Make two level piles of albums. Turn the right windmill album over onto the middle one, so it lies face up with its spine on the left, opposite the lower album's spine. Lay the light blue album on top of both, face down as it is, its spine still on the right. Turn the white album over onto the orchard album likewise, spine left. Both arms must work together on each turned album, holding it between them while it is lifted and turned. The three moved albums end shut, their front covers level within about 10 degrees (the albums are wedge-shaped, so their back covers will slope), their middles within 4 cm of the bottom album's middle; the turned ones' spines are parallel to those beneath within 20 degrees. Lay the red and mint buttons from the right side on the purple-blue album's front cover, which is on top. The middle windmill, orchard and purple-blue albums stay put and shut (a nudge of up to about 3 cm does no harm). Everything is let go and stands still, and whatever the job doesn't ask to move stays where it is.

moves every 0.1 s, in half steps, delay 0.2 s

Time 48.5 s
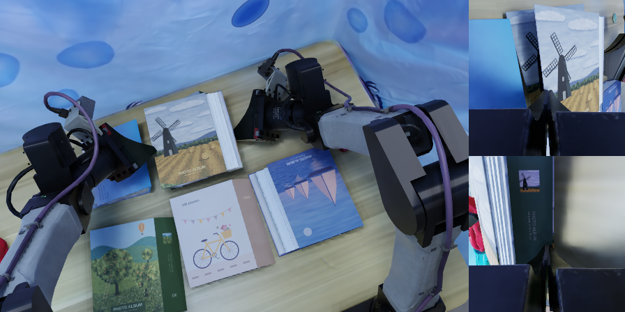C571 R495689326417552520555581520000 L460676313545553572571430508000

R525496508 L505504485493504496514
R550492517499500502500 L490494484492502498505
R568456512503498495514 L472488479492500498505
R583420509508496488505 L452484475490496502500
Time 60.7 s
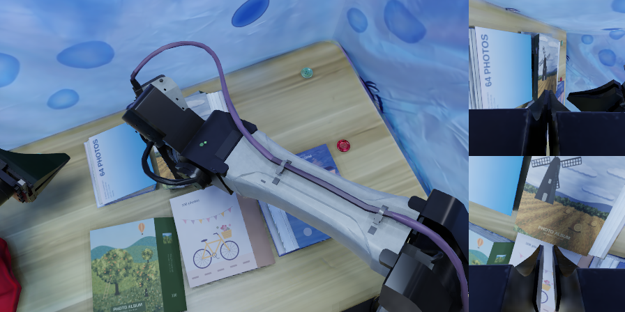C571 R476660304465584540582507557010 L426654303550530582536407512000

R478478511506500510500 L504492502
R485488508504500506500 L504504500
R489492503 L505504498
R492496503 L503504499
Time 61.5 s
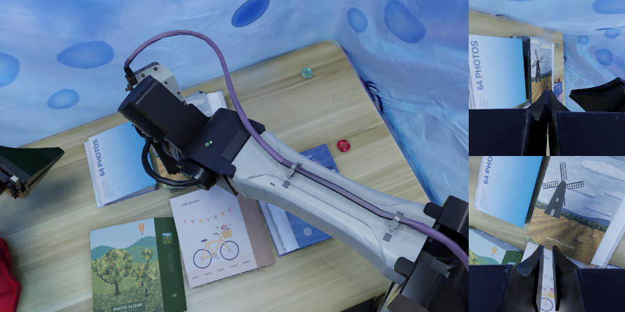C571 R472655306458579544581511558010 L426650304550528582537408509000

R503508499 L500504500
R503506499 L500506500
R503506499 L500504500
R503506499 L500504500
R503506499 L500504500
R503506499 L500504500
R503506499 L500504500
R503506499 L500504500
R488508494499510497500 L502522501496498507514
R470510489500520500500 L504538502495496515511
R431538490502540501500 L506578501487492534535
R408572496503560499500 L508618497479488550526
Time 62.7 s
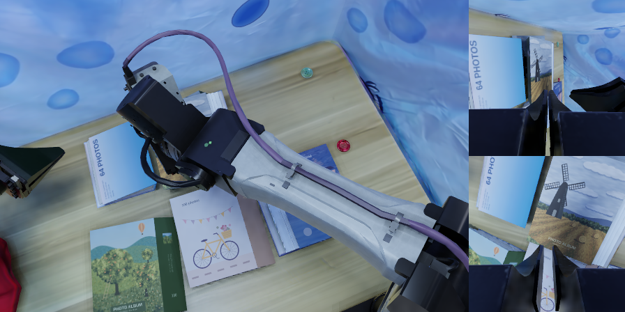C571 R471655305458579544581511557010 L427651304550528582538408509006

R414610515502564496500 L503638486474488561540
R436628528503562495500 L496636478473488567524
R473604536505548496500 L483604476478490561522
R488568541507538499500 L478576477483492550508
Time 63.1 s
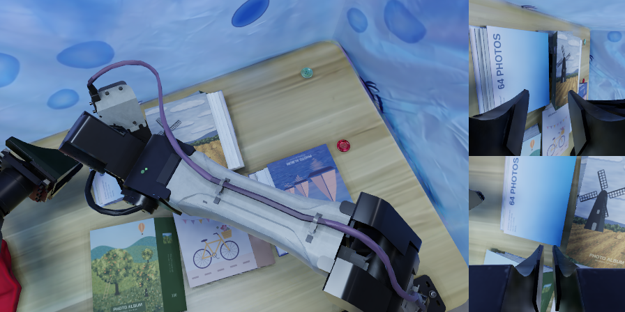C571 R454664302465578551590513542010 L431665304543544579553417517052

R495528531510524503500 L473538486493494537505
R493506528509516505500 L476516490498494526500
R497504523508512502500 L482508491499496520500
R501506521506510501500 L486504493499496515500
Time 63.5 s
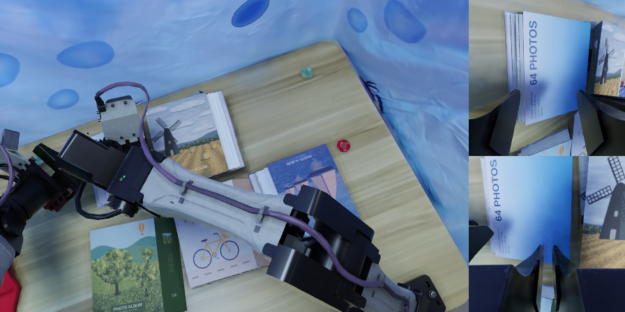C571 R451675304474579556595511528010 L431677301532558575567430524067

R503512517507510499500 L488498494500496513500
R505514516505508498500 L489496495501498512500
R505514512504508497500 L491496495502498510500
R505516507502504496500 L494498499501498507500
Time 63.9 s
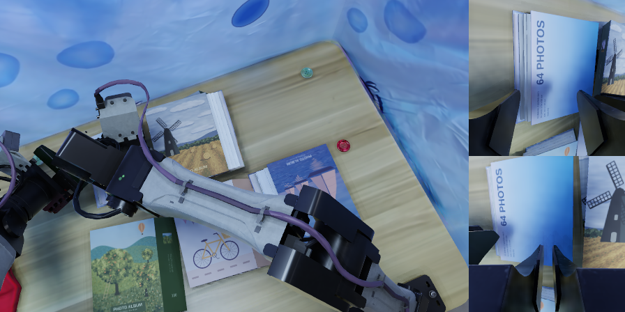C571 R451674305474578557596512527010 L430678301530559575569433525067

R506510505 L496502498
R503502504
hold
L498496504
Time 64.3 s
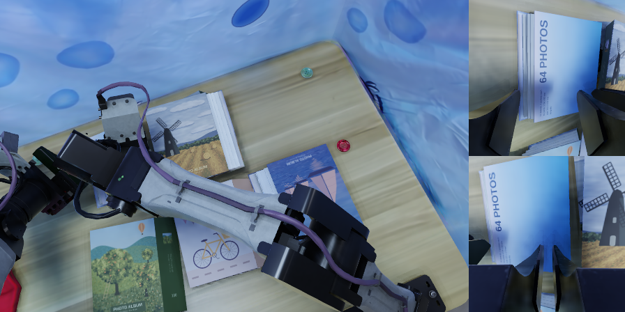C571 R451676306476577559596510525010 L429678300527561575571435526067

L498496504
L498496504
L499496502
L499496502
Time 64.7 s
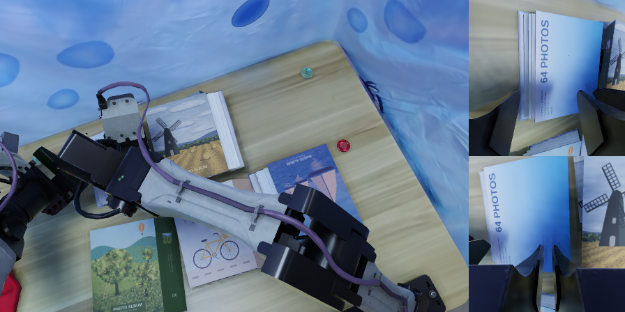C571 R451676307477577559596510525010 L429678300527560575572435526067

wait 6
R501510498 L502504505
R499520497 L505510507
R505532496 L504516509
R511546492 L507524508
R524552488 L507530504
R527546487 L506534501
R531538491 L506538496494500495500
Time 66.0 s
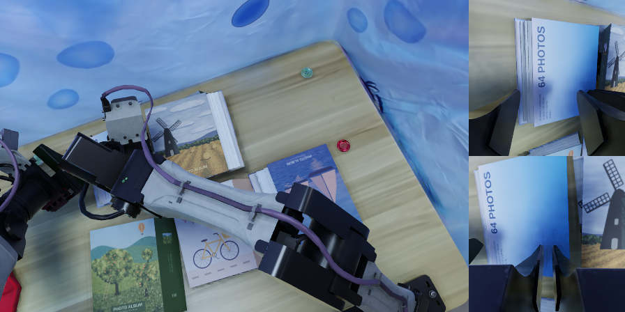C571 R452680307476577560596511525010 L429677302526558577574436523067

R538538492496500494500 L507540495492498494500
R543538495494500490500 L508542493490498493500
R549538496493500487500 L509542491490498493500
R551538497494500486500 L509542491490498493500
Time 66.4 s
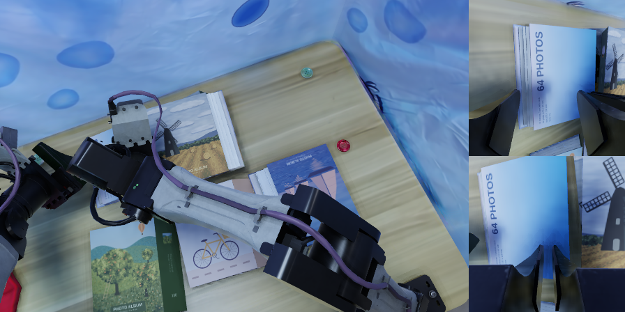C571 R452680307472574561596516525010 L429676303526557578574437522067

R551538497493500483500 L509542491490498493500
R551540497492500480500 L509540491490498493500
R549538496492500480500 L505530494492498494500
R550538494492500480500 L502514496
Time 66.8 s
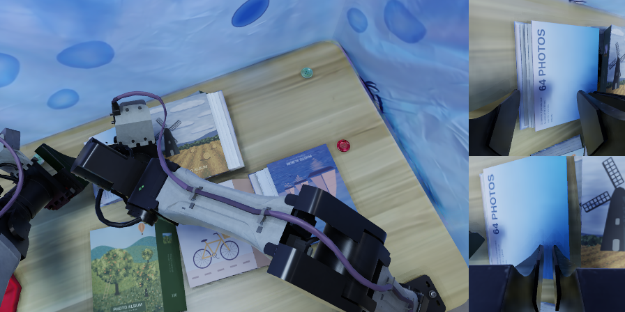C571 R452680307470573562595518525010 L430680302527559576573436524067

R552538495492500480500
R552540495492500480500
R552538495492500480500
R550540494492500480500
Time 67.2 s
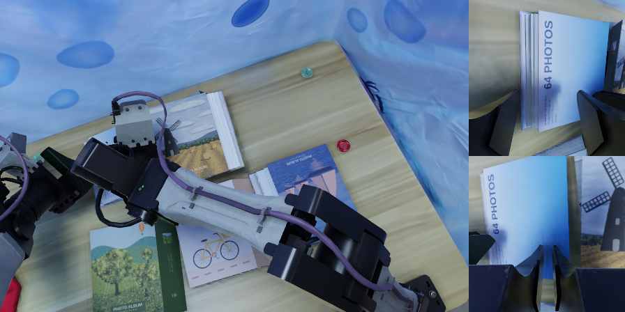C571 R452680307470573562595518525010 L430682301527560575572435526067

R549538496492500480500
R555542497492500480500
R561544500492500480500
R564546499492500480500
R565546500493500478500
R563546501494500477500
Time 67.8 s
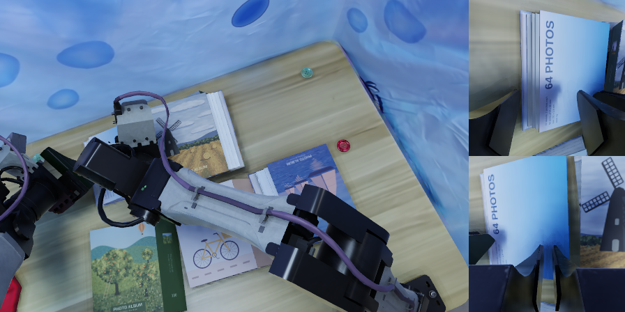C571 R452680307468572562595520525010 L430682301527560575572435526067

R559546499492500476500
R558546496492500476500
R557546493492500476500
R556546492492500476500
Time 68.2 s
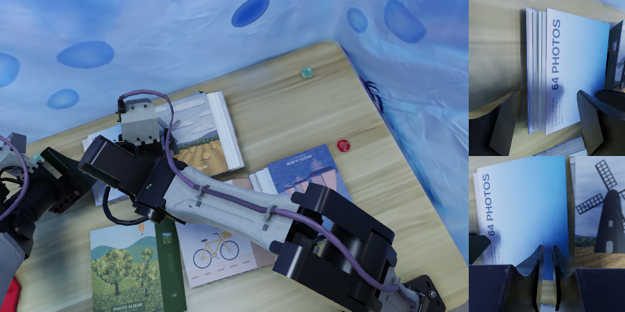C571 R453680308468572562595520525010 L430682301527560575572435526067

R556546492492500476500
R556546492492500476500
R556546492492500476500
R559548494492500476500 L506494505505500494486
R563550496492500476500 L513490509510498485486
R563550496492500476500 L520492513515496470483
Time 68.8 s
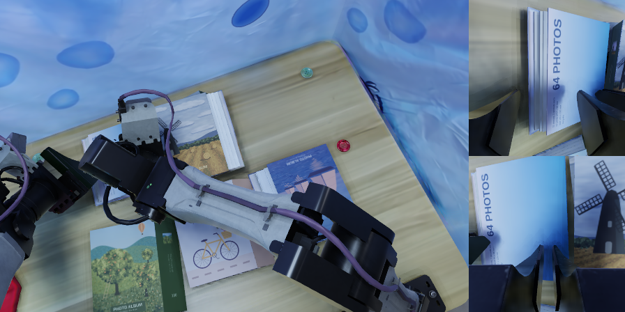C571 R453680308468572562595520525010 L430682301527560575571435526062

R560550492492500476500 L526496511520496456492
R555548490491500478500 L529504508523498447489
R549546487491500478500 L529506508526498441493
R544544484490498479500 L521498506525496447487
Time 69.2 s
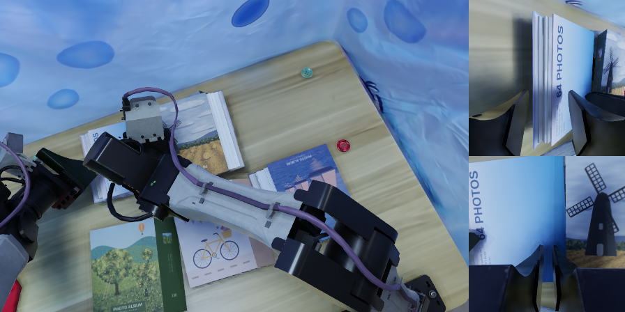C571 R455680309470572562595519524010 L432680304531552580563426523045

R544544484490498479500 L516496504521496455490
R541542485492498480500 L513490500515498470485
R541540485491498482500 L510490498509500478490
R539540484491498482500 L507492495505500487472
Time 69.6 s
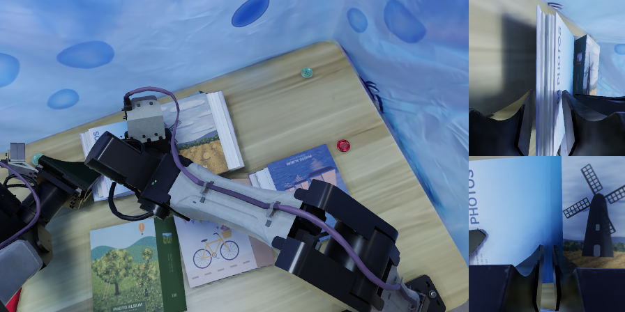C571 R456681310470572562595518524010 L435680306539533586541410516028

R540540482491498482500 L506498492503500490477
R515506483491498482500 L506498492502502492479
R492472485491498482500 L506496492501502494479
R496434487491498482500 L503478490501502494479
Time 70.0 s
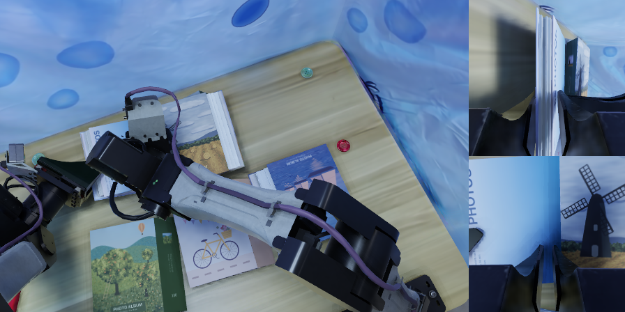C571 R456681310471572563595518524010 L436679307539530587539409514021

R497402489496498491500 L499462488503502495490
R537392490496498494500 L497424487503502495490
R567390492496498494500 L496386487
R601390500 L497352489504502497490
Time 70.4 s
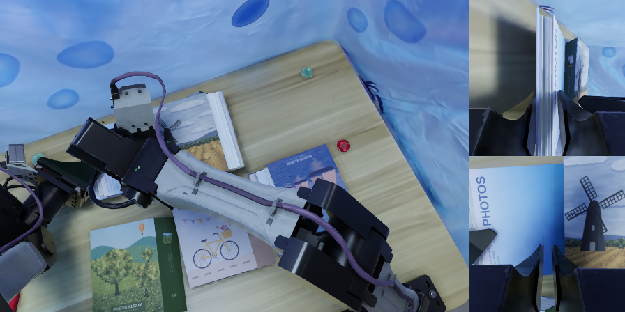C571 R456672310476577560597511524010 L436678306539531587537408516021

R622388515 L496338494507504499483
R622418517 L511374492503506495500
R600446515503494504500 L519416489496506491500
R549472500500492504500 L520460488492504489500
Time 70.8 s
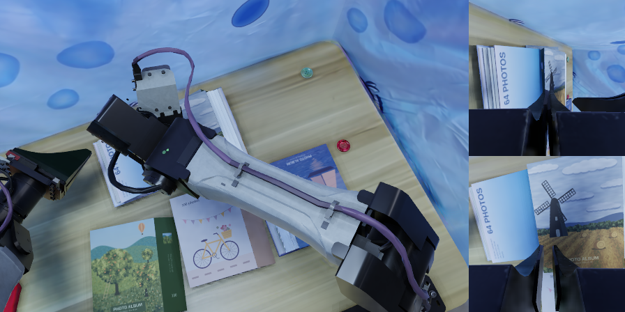C571 R471661312480578560597509521010 L433659307537528589539409512000

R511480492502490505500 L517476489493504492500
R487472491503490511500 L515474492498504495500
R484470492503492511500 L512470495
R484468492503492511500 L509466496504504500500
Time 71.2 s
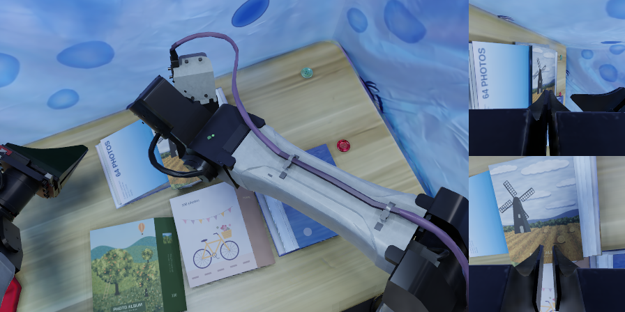C571 R483660314482579558598506521010 L434655306538530587536408516000

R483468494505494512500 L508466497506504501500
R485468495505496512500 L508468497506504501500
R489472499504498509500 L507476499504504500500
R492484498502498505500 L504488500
